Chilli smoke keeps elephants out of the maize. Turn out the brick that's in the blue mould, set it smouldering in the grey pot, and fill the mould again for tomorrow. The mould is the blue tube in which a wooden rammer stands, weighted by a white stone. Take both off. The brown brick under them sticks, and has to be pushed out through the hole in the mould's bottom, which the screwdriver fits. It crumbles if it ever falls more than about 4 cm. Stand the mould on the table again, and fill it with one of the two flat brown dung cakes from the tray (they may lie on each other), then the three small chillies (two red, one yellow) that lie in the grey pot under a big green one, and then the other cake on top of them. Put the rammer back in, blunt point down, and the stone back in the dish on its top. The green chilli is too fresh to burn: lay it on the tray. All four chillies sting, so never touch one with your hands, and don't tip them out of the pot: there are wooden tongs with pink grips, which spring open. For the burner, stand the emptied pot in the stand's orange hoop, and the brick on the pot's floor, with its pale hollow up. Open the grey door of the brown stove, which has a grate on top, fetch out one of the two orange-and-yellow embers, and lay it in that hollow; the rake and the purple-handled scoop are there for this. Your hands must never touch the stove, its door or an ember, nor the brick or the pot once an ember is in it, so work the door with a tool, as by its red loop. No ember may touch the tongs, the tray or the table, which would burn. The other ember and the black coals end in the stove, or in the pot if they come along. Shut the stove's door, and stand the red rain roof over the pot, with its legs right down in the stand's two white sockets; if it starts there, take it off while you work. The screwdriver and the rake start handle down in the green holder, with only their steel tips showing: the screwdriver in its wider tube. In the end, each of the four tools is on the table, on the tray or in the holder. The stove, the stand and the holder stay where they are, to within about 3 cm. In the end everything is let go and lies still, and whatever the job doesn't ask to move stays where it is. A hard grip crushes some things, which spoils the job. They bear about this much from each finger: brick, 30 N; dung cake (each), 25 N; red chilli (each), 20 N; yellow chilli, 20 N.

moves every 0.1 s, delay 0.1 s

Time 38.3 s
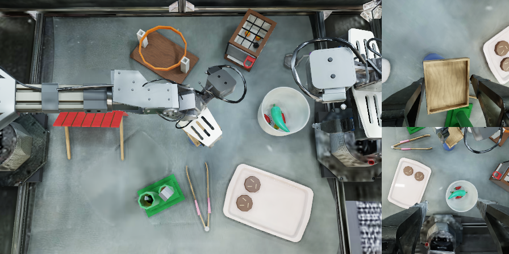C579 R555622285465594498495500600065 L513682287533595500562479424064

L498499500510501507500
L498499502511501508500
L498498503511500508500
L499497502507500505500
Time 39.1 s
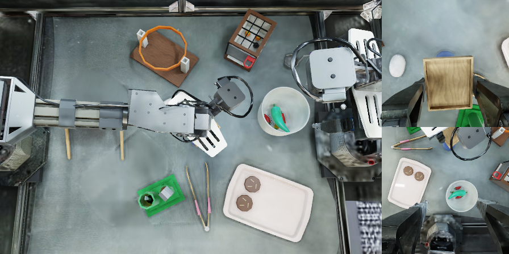C579 R555622285465594498495500600065 L512683287520597515562500422060

L500498501500500500490
L501498501500500499490
L501498501
L500498501
L500498501
L500498501
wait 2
L500490500
L500481500
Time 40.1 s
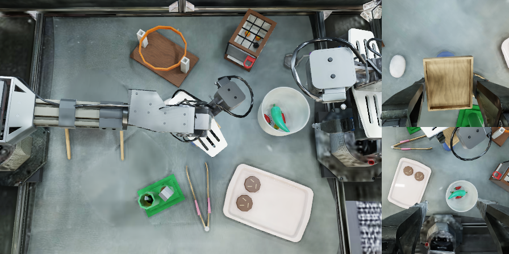C579 R555622285465594498495500600065 L512683287520597516562500422060

L500472500
L500466500
L497464503
L493464505
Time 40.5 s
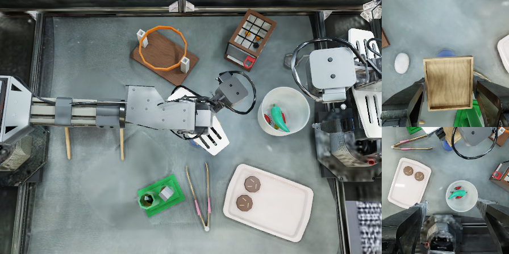C579 R555622285465594498495500600065 L512674287519597516562500422060

L482471514500503499490
L472478523499505499490
L458494535499506500490
L450507541499506500490
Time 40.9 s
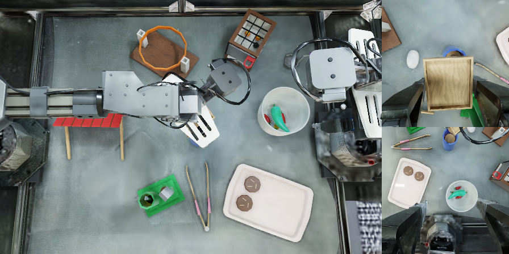C579 R555622285465594498495500600065 L503666293522597514557499418060

L446520542499506501490
L445526540498507501490
L446535537498507501490
L448538536498506500490
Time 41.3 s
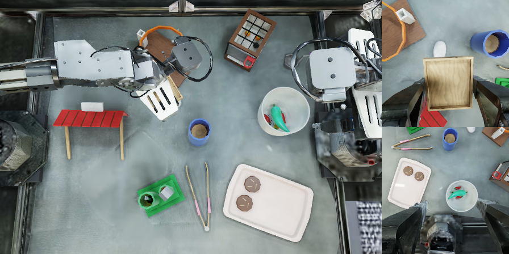C579 R555622285465594498495500600065 L487672306523597511549499413060

L452543533498505501490
L454546531498505501490
L462543524498504501490
L470539518498503501490
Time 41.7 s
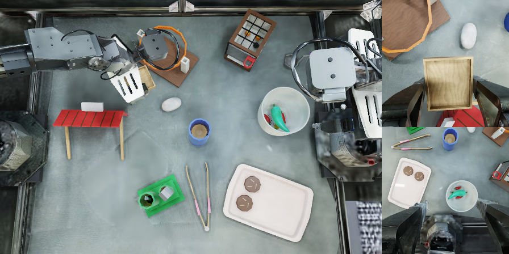C579 R555622285465594498495500600065 L470687319524597509541498409060

L481531509
L488527503
L493521499
L494516498498500503490
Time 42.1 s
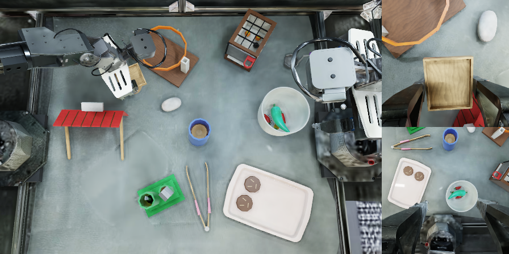C579 R555622285465594498495500600065 L466693322526596509539498408060

L494512498498500503490
L494511498498500503490
L494513498498499503490
L494515498498499503490
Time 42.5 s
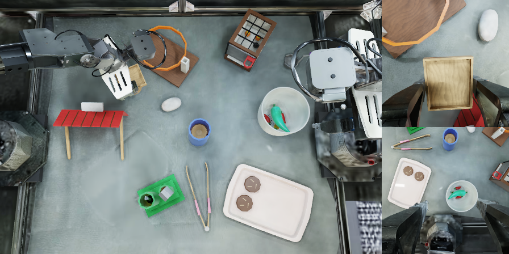C579 R555622285465594498495500600065 L466694322526596508539498408060

L496513500
L496513499
L496510499
L496508499
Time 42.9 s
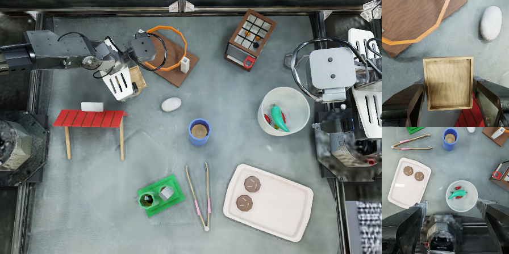C579 R555622285465594498495500600065 L465696322525597508539498408060

L496507499
L496508499
L496507499
L497505499
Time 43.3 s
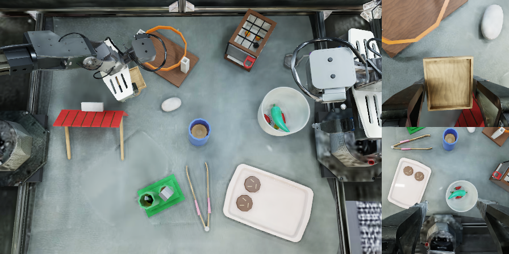C579 R555622285465594498495500600065 L465697322524597507540497408060

L498503500
L499502499
L499502499
hold
L499501500500500500514
L499501499500500501505
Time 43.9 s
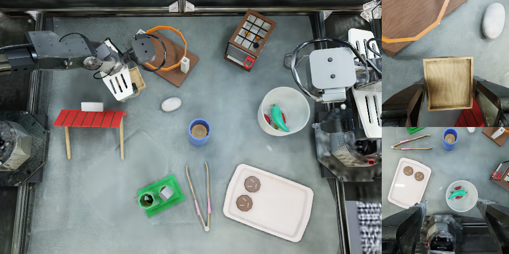C579 R555622285465594498495500600065 L465697322524597507540497408061

hold
hold
L501498500
L502498500
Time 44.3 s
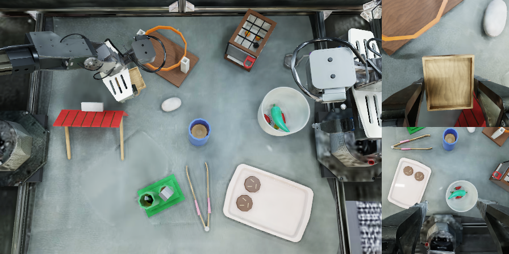C579 R555622285465594498495500600065 L464698321523597507540497408064

L502498500
L502498500
L502493501
L502487501
L503478501500502498500
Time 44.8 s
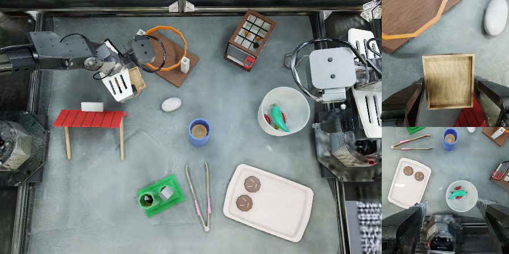C579 R555622285465594498495500600065 L464698321522597506540497408064

L505470501501502496500
L509464499500506493500
L512462497499510490500
L517466494498515486500
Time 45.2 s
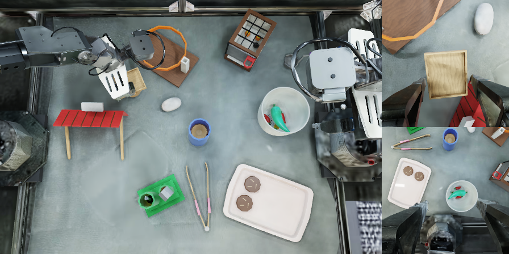C579 R555622285465594498495500600065 L465690320525597504535495406064

L521471492497518484500
L526479489496520482500
L530485487495520481500
L533489485495520480500
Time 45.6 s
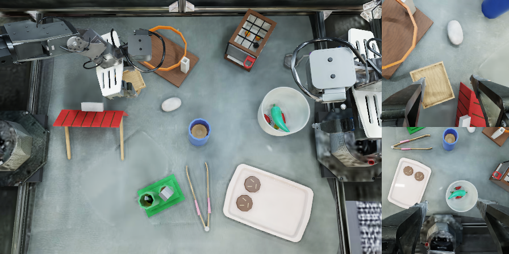C579 R555622285465594498495500600065 L473682315544589490504487401064

L534493484495520481500
L535496482494520481500
L536496482494521481500
L536496482494521481500
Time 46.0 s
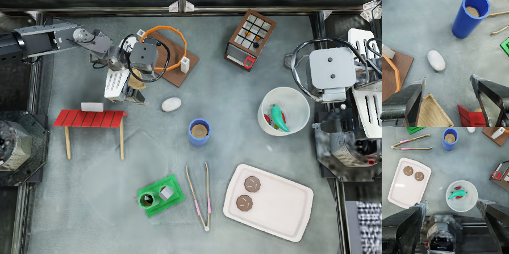C579 R555622285465594498495500600065 L484681309557577471472485405064

L535495482494521481500
L533496483493521482500
L531497484493521482500
L528502486494520482500
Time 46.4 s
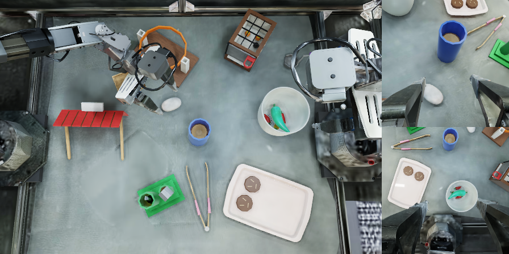C579 R555622285465594498495500600065 L495682302560562450444489418064

L525508487494520483500
L521521490494518484500
L518530492494517485500
L511520496496510490500
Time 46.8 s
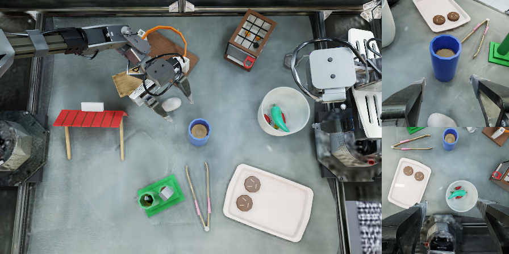C579 R555622285465594498495500600065 L502689298557550434426496433064

L507505501497503494500
L505495503499500496500
L503493503
L503494503
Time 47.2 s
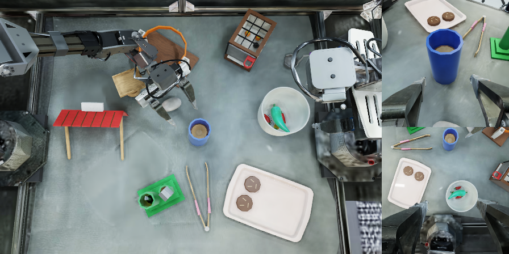C579 R555622285465594498495500600065 L503693297555546430422498438064

L503494503
L502495502
L501496501
L501497501
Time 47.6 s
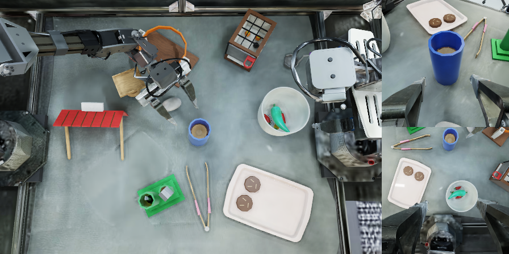C579 R555622285465594498495500600065 L504692297556545430422500438064

L500498501
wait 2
L500498499
L500498499
hold
L503499495
L506500492500499500500
L508501489500498500500
L509503484
L509505481
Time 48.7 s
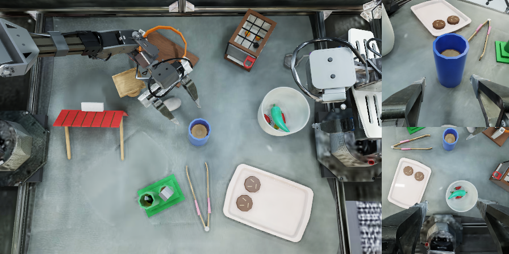C579 R555622285465594498495500600065 L506692297558544431423501436064

L508509480
L508511481
L509514481
L510517481
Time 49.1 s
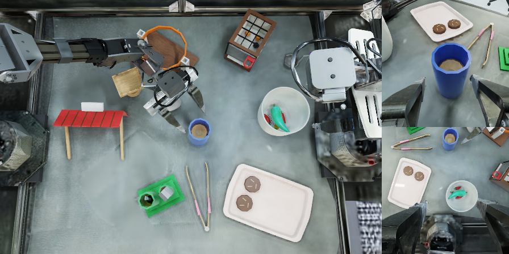C579 R555622285465594498495500600065 L510693292559544432424501435064

L511516481
L507512486
L503508491
L501506495
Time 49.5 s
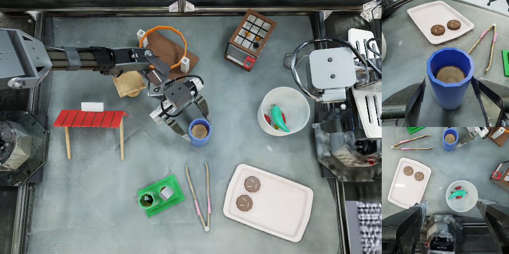C579 R555622285465594498495500600065 L513696287558544432424501435064

L500507496
L500507496500500502480
L500506496500500501480
L499505496500500501489
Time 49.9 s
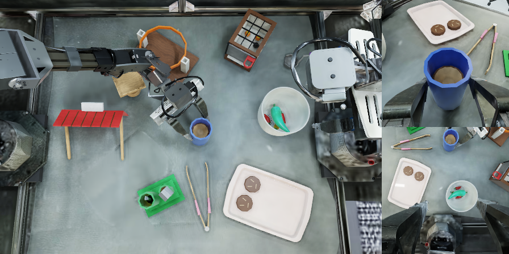C579 R555622285465594498495500600065 L513696287558544432424501435056

L499505496500501501490
L498504497500501501490
L498504497
L498504497
L498504497
L498504497
L498504497
L498504497
L498504497
L498504497
L498503497
L498504497
L498504497
L498504497
L499503497
L498504497
L499503497
L498504497
R484513484506503509500 L498489497
R468525470513506518500 L498473497
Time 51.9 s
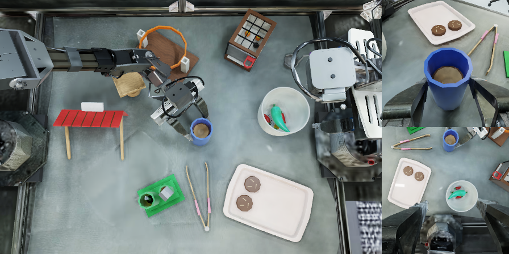C579 R555623285464593500497499600065 L514696287559544432424500435056

R459532456517505523500 L498454497500500501490
R457533455520504525500 L500435500
R456534459521506526500 L502420504501498496490
R456534460522506526500 L502414504501497495490
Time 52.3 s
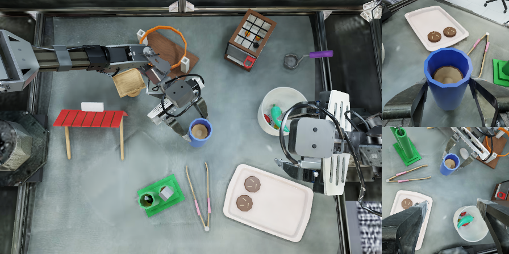C579 R541634270442579520511483598065 L512686285556546431424496435056

R456533460522506525500 L501412504501497495490
R456531460522506525500 L501412503501498495490
R456530461522506526500 L500412502501498495490
R457529461522506526500 L499412502502498495490
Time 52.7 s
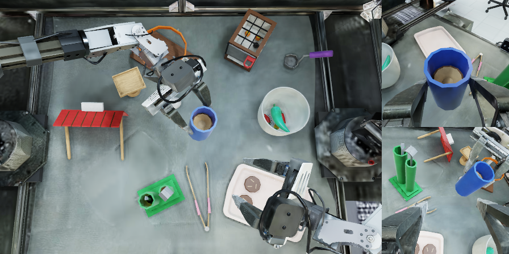C579 R524650252425548545531466589065 L513658286558546433426496433056

R458528459522506526500 L498413501502498496490
R457523457521507527500 L498413501501498496490
R457522456520507527500 L497412501501498495490
R457521456519508528500 L496412501501498495490
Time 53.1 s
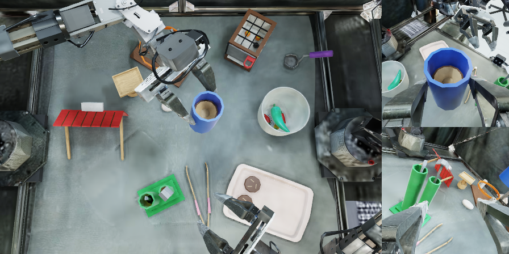C579 R511662239421516559548456576065 L513636285559546434427496432056

R473508472511505520500 L492414498501496495490
R489496489504502512500 L487415496502494495490
R496486498499501507500 L476423491502488495490
R498486501498501505500 L467430487502484495490
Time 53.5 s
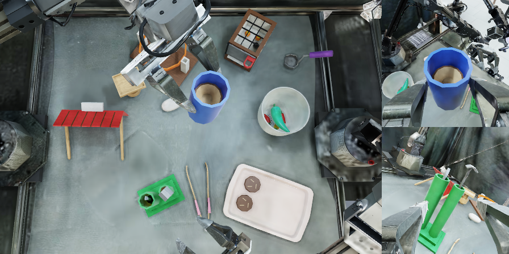C579 R503670230423493563559455567065 L510610284564547439432496427056

R499485501498500504500 L455443482502478494490
R499486502498500504500 L447459478501475495490
R499487501498500503500 L442478476501473496490
R499488502 L441490477501472496490
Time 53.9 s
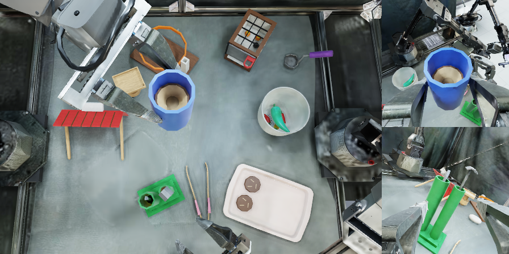C579 R503668229423492563560457568065 L494596276579546460456498410056

R500491501 L445506479502473497490
R500494501 L451516483502475497490
R500497501 L470513492503484497490
L479523498504487496490
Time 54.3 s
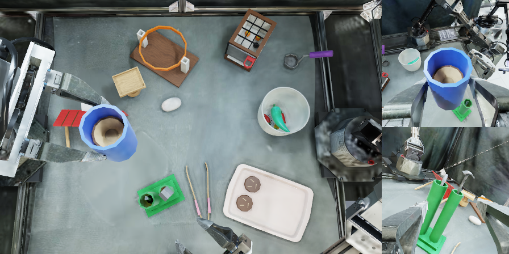C579 R503666230423492563560458568065 L477599266587546481480497402056

L482539503503485497490
L486553499503488497490
L491559498504493497490
L497562503504494498490
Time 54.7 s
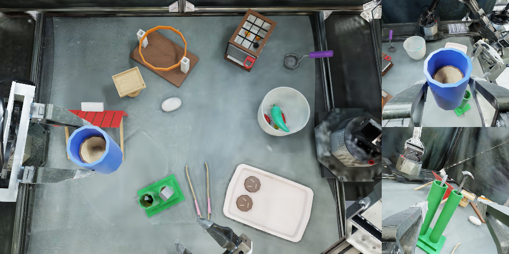C579 R503666230423492564561459568065 L470615264589545494495497400056

L499564504503495498490
L500565503503497498490
L500565501503498498490
L501541502504499498490
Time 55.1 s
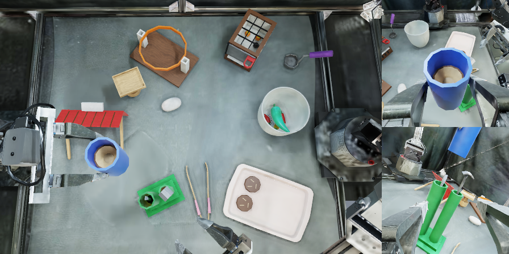C579 R503666230423492564561459568065 L468642264590544501502497400056

L502518501504501499490
L502504502503500499490
L503501503
L503501502
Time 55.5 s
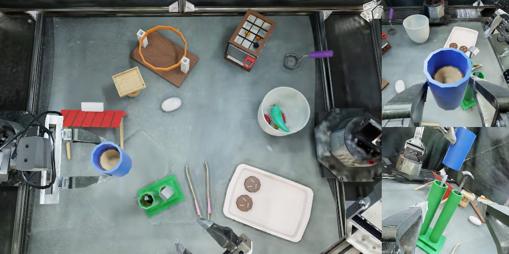C579 R503666230423492564561459568065 L468646264590544501502499400056

L503501502
L502501502
hold
hold
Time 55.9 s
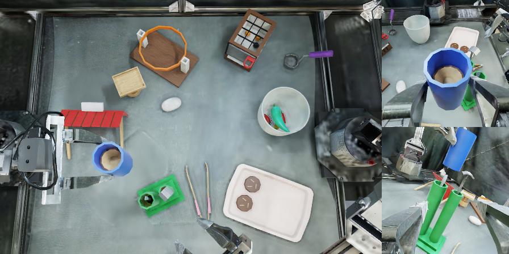C579 R503666230423492563561459568065 L469646264590544502502500400056

hold
hold
L507499492
L513497483
L518493474
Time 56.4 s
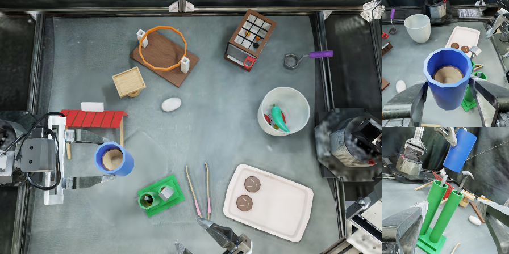C579 R503666230423492564561459568065 L470648264590544503503500400056

L520489470
L520489470
L520488472501501499490
L520488472
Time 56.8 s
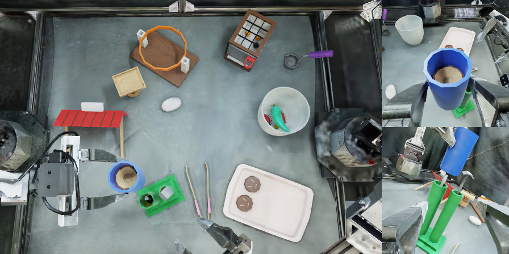C579 R503666230423492564561459568065 L477648253589546503502501400056

L520488472
L513489480
L506490490
L502489496
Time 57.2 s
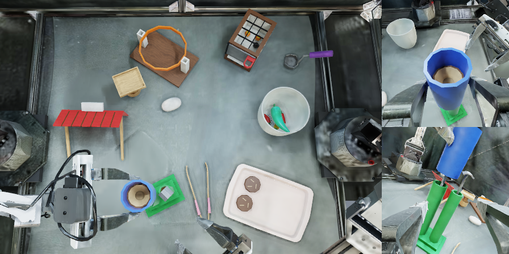C579 R503666230423492564561459568065 L482647247589546503502502400056

L502489497
L501490497
L501490497
L501492498
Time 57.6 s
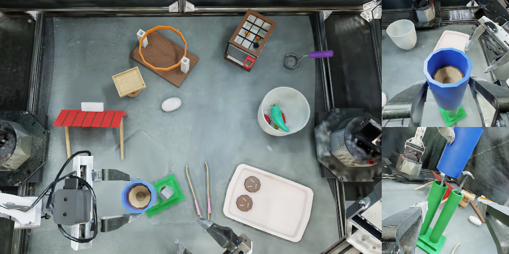C579 R503666230423492564561459568065 L482646247589546503502502400056

L500494498
L500497500
hold
hold
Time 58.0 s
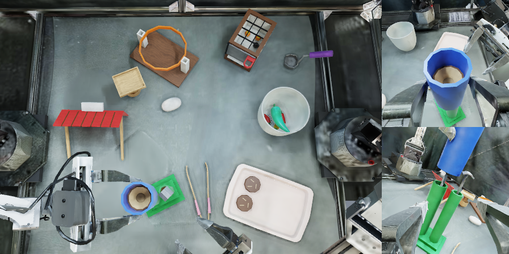C579 R503666230423492564561459568065 L482645246589545502502502400056

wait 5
L500501500
L500504500
L500506500
L499509500
L499512501
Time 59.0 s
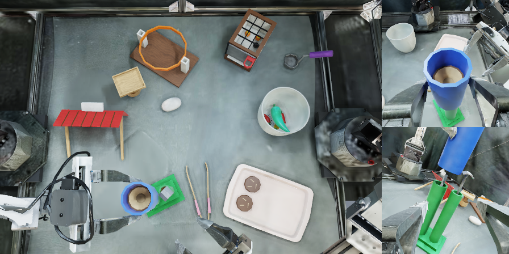C579 R503666230423492564561459568065 L483644246590543502502500400056

L498515501
L498519501
L498521501502500502490
L499522501502500502490
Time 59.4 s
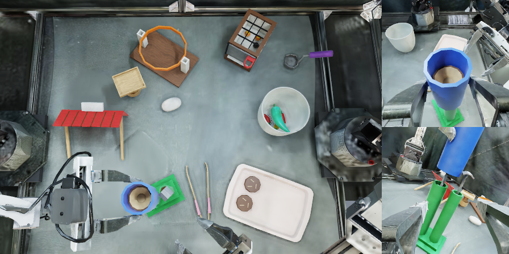C579 R503666230423492564561459568065 L483646246590543502502499400056

L499522501502500502490
L498522501503500502490
L498523502503500503490
L498518501503501503490
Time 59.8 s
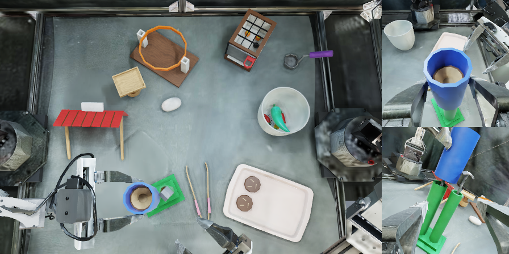C579 R503666230423492564561459568065 L483650246590543502502499400056

L498514502502500502490
L498513503502500502490
L498513503502500503490
L498513503502499503490
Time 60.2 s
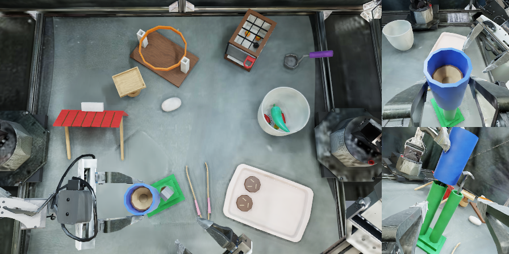C579 R503666230423492564561459568065 L483651245591542501502499400056

L498513504502499503490
L498512503502499503490
L498507502
L499502501
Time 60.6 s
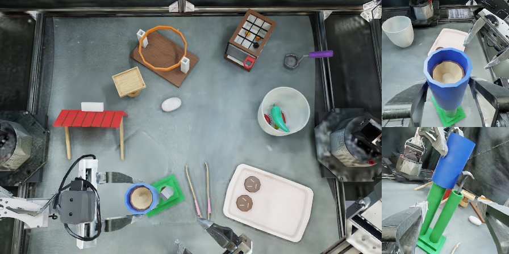C579 R503666230423492564561459568065 L482654246590544502502501400056

hold
hold
R504495512507500491492 L500492500
R508491523514499481492 L500483500
R511488532519499476484 L501475500
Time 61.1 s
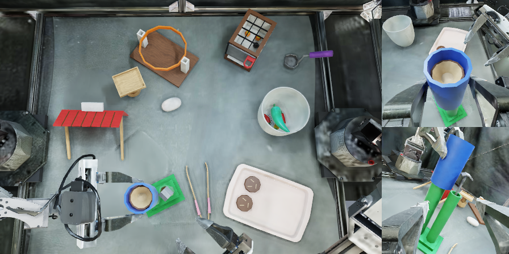C579 R503665231422494563557452566060 L482654246589545503502503400056

R511489536519499474484 L502468499
R512491535519499474484 L498467509499500498490
R513492534519499473484 L494469520501500498490
R514493534520499473484 L499475529506498498490
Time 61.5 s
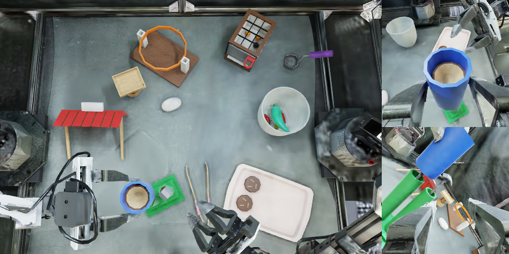C579 R507658244421504561534420549035 L480647248588547503500506400056

R514493534519498473484 L505480535511496499490
R513494534519499473484 L514487534518496500490
R513494534519499474486 L520489533522496500490
R513495534519499474492 L525491532525496501490
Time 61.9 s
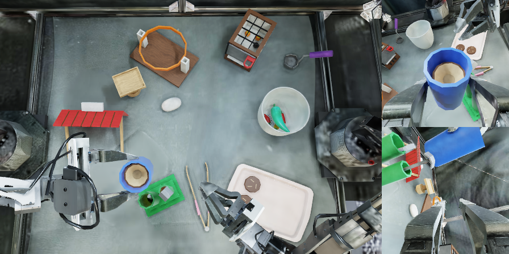C579 R511653256423514562505404527011 L482646260586548516503528404056

R513495535519499473500 L526491533527496501490
R513495534519499473500 L527491534527496501490
R513495533519499473500 L527492534527496501490
R513496533520499473500 L527491534527496501490
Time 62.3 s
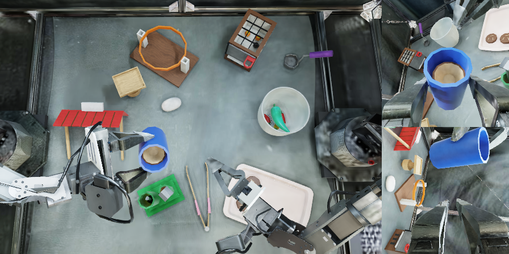C579 R514648266427521565478403506008 L489647270583545533503555417056

R513496533520499473500 L526491534527496500490
R508501521512499482500 L527490534527496500490
R504506509505500491500 L526490535528496500490
R501510502503499495500 L526490535528496501490
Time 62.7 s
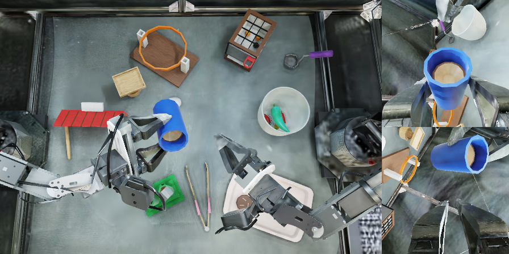C579 R518644277432526569455411489008 L498648283579533551501583444056

R500511499502499496500 L526489535528496501490
R500510499502499497500 L526489535528496500490
R500510499502500497500 L526489535528497500490
R500509499502500497500 L525488535528497500490
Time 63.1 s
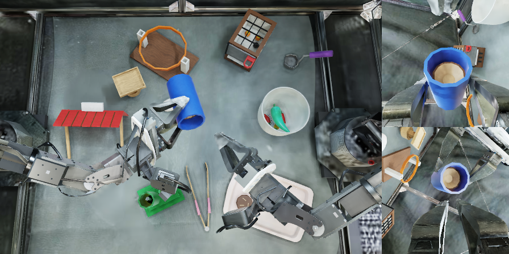C579 R518644277432526569454412488008 L506650295576518562497597477056

R499507499502499498500 L525488535528496499490
R499505499 L517487523518497498490
R500503499 L508486512508498496490
R500501499 L504484503501500495490
